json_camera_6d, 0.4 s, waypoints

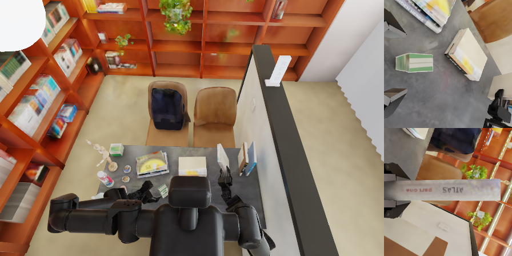R 235 289 1365, 6 -77 63, 92 -20 -33, 26. L -231 414 1243, 54 4 84, 63 64 -44, 81. Camera 1406, 1 -57 -82
{"right": {"position": [0.235, 0.289, 1.365], "rotation": [-0.377, -0.605, -0.701, 0.924, -0.199, -0.326], "gripper": 0.026}, "left": {"position": [-0.231, 0.414, 1.243], "rotation": [0.558, -0.765, -0.322, 0.629, 0.643, -0.438], "gripper": 0.081}}

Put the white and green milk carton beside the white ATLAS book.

{"right": {"position": [0.290, 0.279, 1.365], "rotation": [-0.012, -0.578, -0.816, 0.998, 0.044, -0.046], "gripper": 0.000}, "left": {"position": [-0.231, 0.414, 1.243], "rotation": [0.558, -0.765, -0.322, 0.629, 0.643, -0.437], "gripper": 0.081}}
